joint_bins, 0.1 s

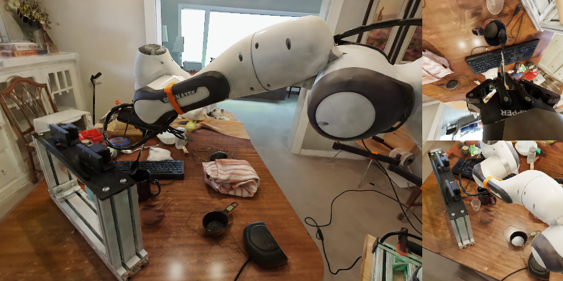R joints 20 47 -18 -68 -2 136 68, 852 75 230, 41 -19 -89, 78 58 23, 13. Camera 240 495 572, 54 -72 -44, -77 -63 8

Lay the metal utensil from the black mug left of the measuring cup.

128 128 128 128 128 128 128 1
